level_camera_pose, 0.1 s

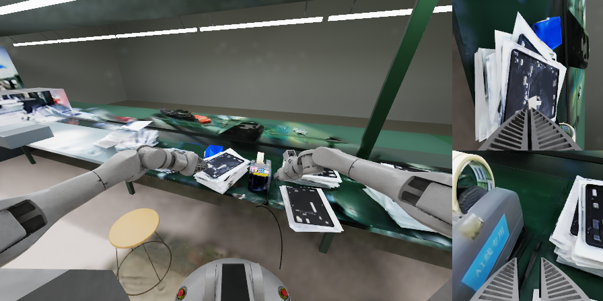R 289 554 756, -6 72 69, 100 1 7, 29. L -108 453 715, 46 56 69, 31 -83 47, 1. Base. Camera 614, 0 45 89, 100 1 0
R572638439494572569600501507029 L473613429546556569531417547001 B500500500

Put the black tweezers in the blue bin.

R572640440494572569600501507029 L473613429546556569531417547000
